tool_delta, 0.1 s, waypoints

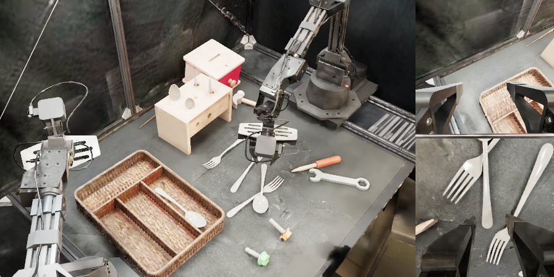R 152 859 806, -2 99 -13, -99 0 16, 30. L -322 697 675, -23 65 72, 95 0 30, 60. Camera 917, 0 69 72, 100 0 0

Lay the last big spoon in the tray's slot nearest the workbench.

R496500528500499499501 L499500499499500501500
